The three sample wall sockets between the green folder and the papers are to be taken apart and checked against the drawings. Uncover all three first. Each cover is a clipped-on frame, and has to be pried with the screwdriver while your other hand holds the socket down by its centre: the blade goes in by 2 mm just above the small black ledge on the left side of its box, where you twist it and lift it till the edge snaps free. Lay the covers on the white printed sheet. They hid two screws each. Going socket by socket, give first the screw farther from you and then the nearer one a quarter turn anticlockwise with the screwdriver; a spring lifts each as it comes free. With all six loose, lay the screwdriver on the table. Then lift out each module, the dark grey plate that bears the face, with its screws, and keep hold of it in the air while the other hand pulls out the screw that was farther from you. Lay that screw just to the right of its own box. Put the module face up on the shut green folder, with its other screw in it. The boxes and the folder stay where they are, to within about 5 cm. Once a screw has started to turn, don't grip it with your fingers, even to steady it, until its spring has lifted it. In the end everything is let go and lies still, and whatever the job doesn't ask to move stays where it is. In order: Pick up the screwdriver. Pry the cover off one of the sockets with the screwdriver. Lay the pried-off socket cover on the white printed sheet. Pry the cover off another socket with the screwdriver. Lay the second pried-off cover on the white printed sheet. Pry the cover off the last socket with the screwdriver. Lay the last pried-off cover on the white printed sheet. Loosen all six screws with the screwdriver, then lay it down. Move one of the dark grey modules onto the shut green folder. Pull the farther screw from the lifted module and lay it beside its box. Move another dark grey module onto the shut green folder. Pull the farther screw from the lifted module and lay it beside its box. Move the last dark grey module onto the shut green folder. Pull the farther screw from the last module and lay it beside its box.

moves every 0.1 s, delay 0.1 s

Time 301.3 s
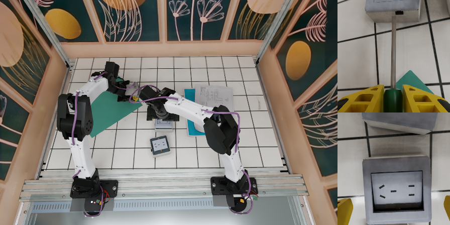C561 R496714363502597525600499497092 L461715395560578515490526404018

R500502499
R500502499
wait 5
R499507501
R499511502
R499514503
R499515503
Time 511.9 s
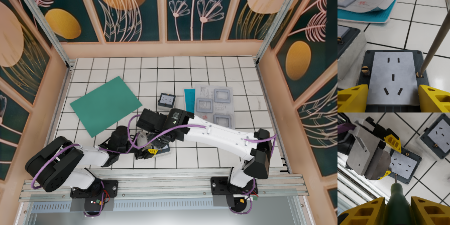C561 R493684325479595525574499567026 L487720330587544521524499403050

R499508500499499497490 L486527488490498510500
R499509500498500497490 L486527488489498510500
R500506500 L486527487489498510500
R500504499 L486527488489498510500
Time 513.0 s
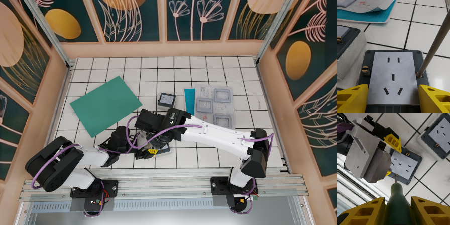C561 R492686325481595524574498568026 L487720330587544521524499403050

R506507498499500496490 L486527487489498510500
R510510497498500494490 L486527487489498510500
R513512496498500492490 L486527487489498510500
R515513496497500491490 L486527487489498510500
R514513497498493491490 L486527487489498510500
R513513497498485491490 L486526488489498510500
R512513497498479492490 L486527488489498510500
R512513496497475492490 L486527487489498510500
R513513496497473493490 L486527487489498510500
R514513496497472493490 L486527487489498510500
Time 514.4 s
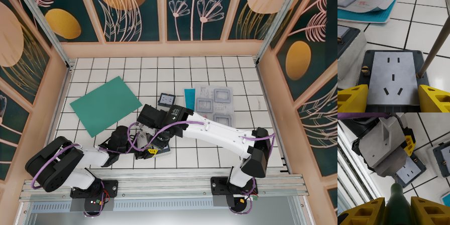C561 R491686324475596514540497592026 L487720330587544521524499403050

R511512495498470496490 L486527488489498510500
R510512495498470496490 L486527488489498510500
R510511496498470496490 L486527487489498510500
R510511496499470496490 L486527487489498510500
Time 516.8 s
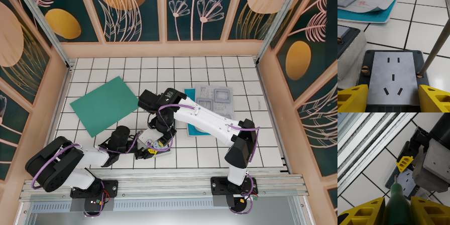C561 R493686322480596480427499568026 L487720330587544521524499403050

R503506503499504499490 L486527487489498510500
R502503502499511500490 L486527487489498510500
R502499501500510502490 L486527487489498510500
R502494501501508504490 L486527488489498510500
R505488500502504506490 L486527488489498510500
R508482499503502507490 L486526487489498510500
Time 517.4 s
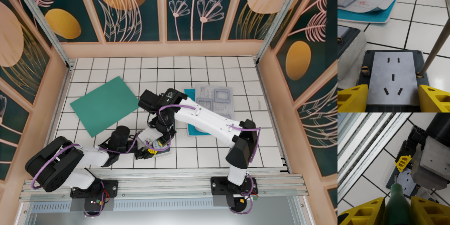C561 R492686322478596481432499573026 L487720330587544521524499403050

R519476502505503508490 L486526487489498510500
R530470505506504508490 L486527487489498510500
R543473506507508505490 L486527488489498510500
R552480504507510502490 L486527487489498510500
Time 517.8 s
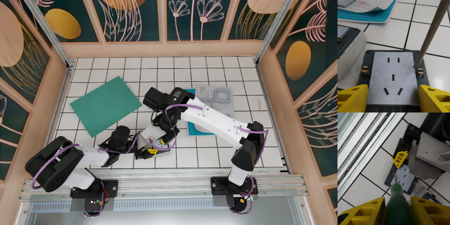C561 R496682324472595485436493576026 L487720330587544521524499403050

R551490500506509498490 L486527487489498510500
R551495500506510496490 L486527487489498510500
R552498500506512495490 L486527488489498510500
R554500499505512495490 L486527488489498510500
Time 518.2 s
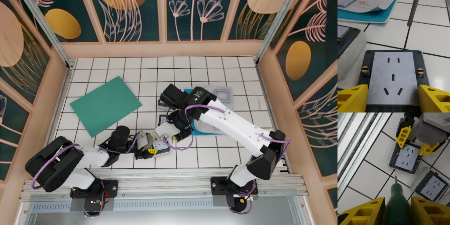C561 R510680326472596494444488582026 L487720330587544521524499403050

R556501499506513494490 L486527487489498510500
R556502498506513493490 L486527487489498510500
R553504497505512493490 L486527487489498510500
R554506496505513492490 L486527487489498510500
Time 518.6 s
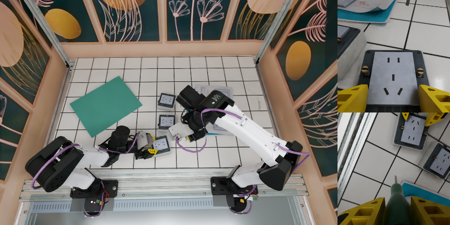C561 R522680327475597502453486587026 L487720330587544521524499403050

R556509495504513491490 L486527487489498510500
R552509494503512491490 L486527488489498510500
R552510494503512490490 L486527488489498510500
R553512494502511489490 L486527488489498510500
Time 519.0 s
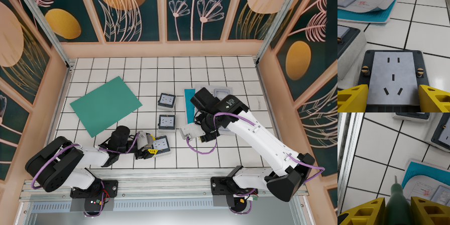C561 R534683328481598509464485592026 L487720330587544521524499403050

R549512492502510490490 L486527487489498510500
R551513492501510490490 L487527487489498510500
R548512491501508490490 L486527487489498510500
R547512491501507490490 L486527488489498510500
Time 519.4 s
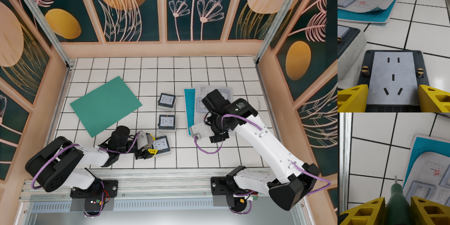C561 R548687330491599513478485596026 L487720330587544521524499403050

R534508489500503492490 L486526488489498510500
R530507489500502493490 L486527487489498510500
R527506489500501493490 L486527487489498510500
R528507489500502493490 L486527487489498510500
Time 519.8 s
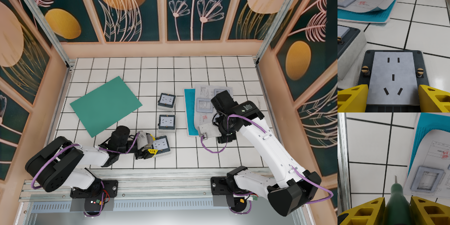C561 R556690330497599514483486598026 L487720330587544521524499403050

R525505489500502494490 L486527488489498510500
R522505490500501495490 L486527488489498510500
R520504490500501495490 L486527488489498510500
R519504490500500495490 L486527487489498510500
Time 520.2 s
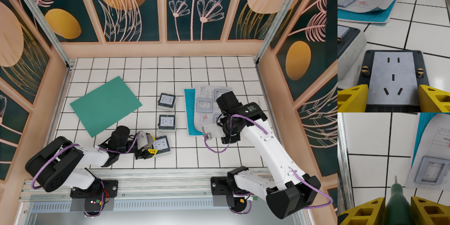C561 R560691330500599514486486598026 L487720330587544521524499403050

R519504490500500495490 L487527487489498510500
R519504491500501495490 L486527487489498510500
R515503491500500496490 L486527488489498510500
R512502491500499497490 L486527488489498510500
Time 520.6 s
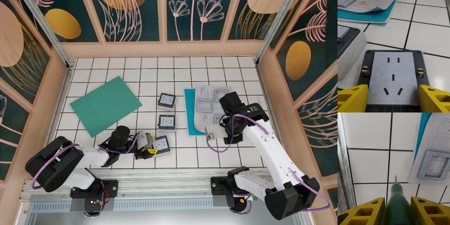C561 R563692330503599513488487598026 L487720330587544521524499403050

R510501491501498497490 L486527487489498510500
R509501490 L486527487489498510500
R508501490 L486527488489498510500
R508501491 L486527488489498510500
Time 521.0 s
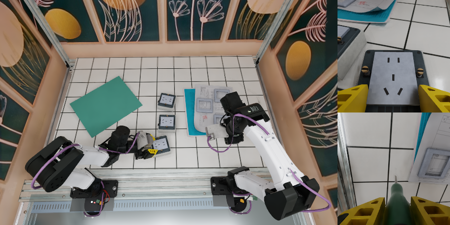C561 R564692329503599514488487598026 L487720330587544521524499403050

R507501493 L486527487489498510500
R505501495 L486527487489498510500
R504501496 L486527487489498510500
R502501496 L486527487489498510500
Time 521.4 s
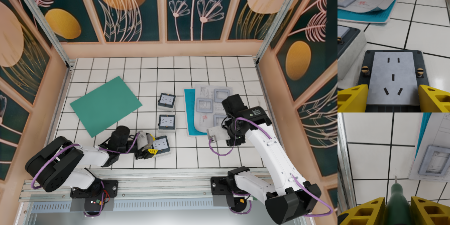C561 R565692328504599516486485598026 L487720330587544521524499403050

R501501496 L486527487489498510500
R501501496 L486527487489498510500
R501500497 L486527488489498510500
L486527488489498510500
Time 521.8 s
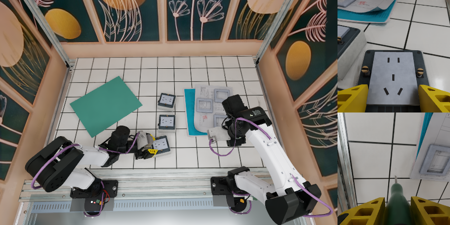C561 R565692328505599515486486598026 L487720330587544521524499403050

L486527488489498510500
L486527487489498510500
L486527487489498510500
L486527487489498510500
R499508501500501501508 L486527487489498510500
R499517501 L486527487489498510500
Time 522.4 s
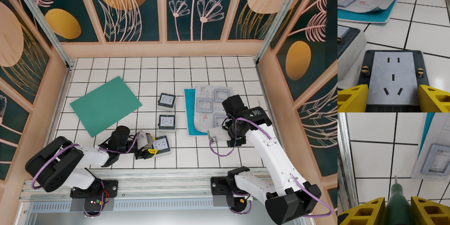C561 R566693327505599514486487598026 L487720330587544521524499403050

R493521502500501500500 L486527487489498510500
R485519508502500500500 L486527488489498510500
R472517514503501499500 L486527488489498510500
R464520516502502497500 L486527487489498510500
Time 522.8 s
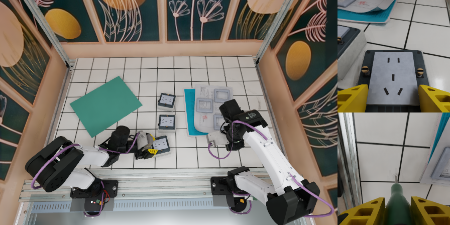C561 R565698325507599510485491598026 L487720330587544521524499403050

R461526516501504496500 L486527487489498510500
R461532516500506496500 L486527487489498510500
R464536515501507496500 L486527488489498510500
R466537514502507496500 L486527487489498510500
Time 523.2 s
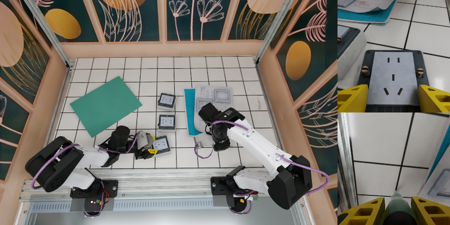C561 R555706326514599506482497598026 L487720330587544521524499403050

R469539512502506497500 L486527487489498510500
R473538512502505497500 L486527487489498510500
R479531510503504499500 L486527488489498510500
R482527509503504500500 L486527488489498510500
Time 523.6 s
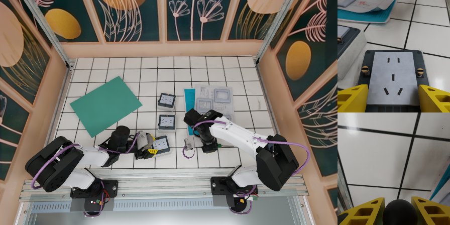C561 R548717328521598502484501599026 L487720330587544521524499403050

R485524508503503500500 L486527487489498510500
R486523507 L486527487489498510500
R488521506502501500500 L486527487489498510500
R490518505502501500500 L486527488489498510500
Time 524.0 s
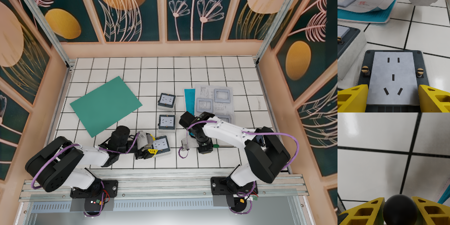C561 R545722329523597502486501599026 L487720330587544521524499403050

R490517505 L486527487489498510500
R491514504 L486527487489498510500
R492514503501500500500 L486527487489498510500
R492514503 L486527488489498510500
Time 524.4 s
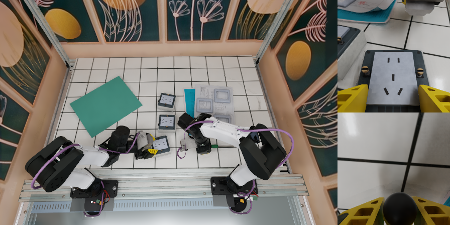C561 R544726329523597502487501599026 L487720330587544521524499403050

R492515502500500499500 L486526488489498510500
R493513502 L486527487489498510500
R493511502 L487527487489498510500
R494508502 L486527487489498510500
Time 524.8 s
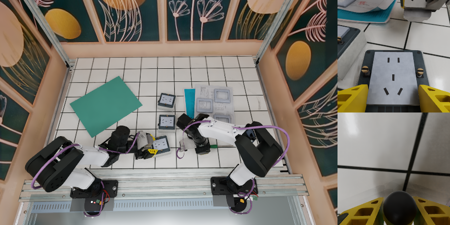C561 R544728329525597501487502599026 L487720330587544521524499403050

R494507502502500500526 L486527488489498510500
R495507501501500500526 L486527488489498510500
R495507500501500500515 L486527487489498510500
R497506500 L486527487489498510500
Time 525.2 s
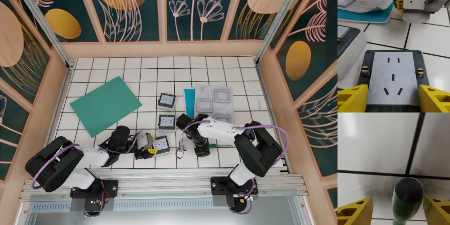C561 R543728330524597502487501599051 L487720330587544521524499403050

R499504500 L486527488489498510500
L486526488489498510500
L486527487489498510500
L486527487489498510500
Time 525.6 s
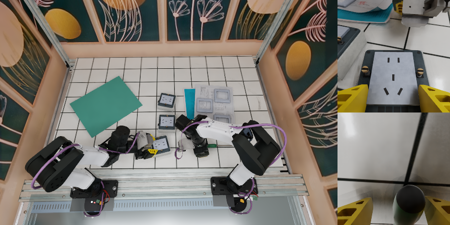C561 R542730330524597503487500599051 L487720330587544521524499403050

L486527487489498510500
L486526488489498510500
L486527487489498510500
L486527487489498510500
R500484502 L492517492494499506500
R500468504 L497507498498499502500
R496454507501501503500 L498503499499499501500
R493444510502503506500 L499500501500499500500
R496455505502503506500 L498501501
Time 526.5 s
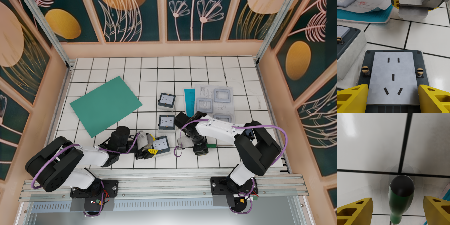C561 R541724332523597504487499599051 L487720330587544521524499403050

R494471501501506510500 L498496501501499499500
R490485498501509515500 L498490500503499498500
R481490500503512521495 L498483500506499496500
R475494503505513526495 L498476500508499494500
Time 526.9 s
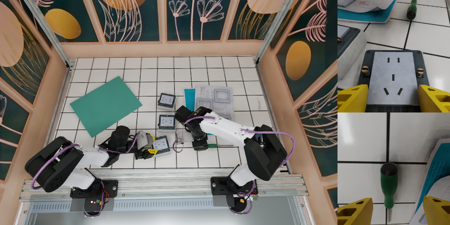C561 R538717334516598507492495600050 L487720330587545521524499403050

R469495506505513529495 L500468502504499497500
R465494509506513530500 L502461505499500501500
R462490511506512532495 L504458506
R461487512507511533495 L504459507
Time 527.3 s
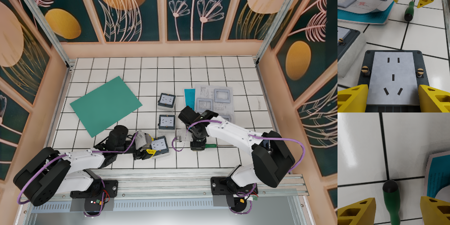C561 R533718333498600509505491599044 L486715329586546521524498403050

R461483513507511534495 L501475502
R460480514507510535500 L501484501
R459475514507509536495 L503482504505500497500
R459472514507507537495 L506477508507500494500
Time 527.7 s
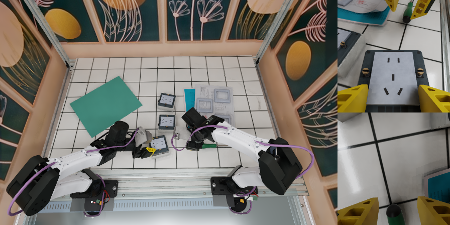C561 R526718334476596514517490598038 L485713328584551517524493403050

R460467513507506537495 L507474510509500493500
R461463512507505538500 L507473511509500493500
R462458511507503538495 L508474510509500493500
R464455509507502539495 L507479508508500494500
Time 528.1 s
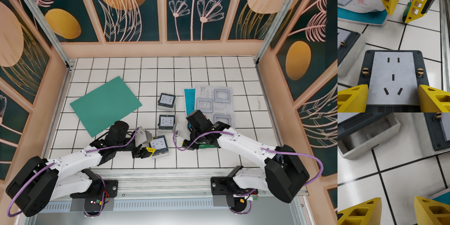C561 R518715334451585520528494596031 L485710329585550519524495403050

R466451507508500539495 L504487505506500496500
R468447505508498539495 L502493503503500498500
R467446504508496537495 L501496503
R467448505508496533495 L501497502
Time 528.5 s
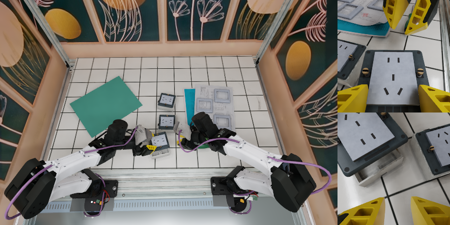C561 R513710334433570523532500595025 L486707330586547520524498403050

R469452504509495529500 L501498501
R476457504508496523500
R478463504508496518500
R478468504508496515500
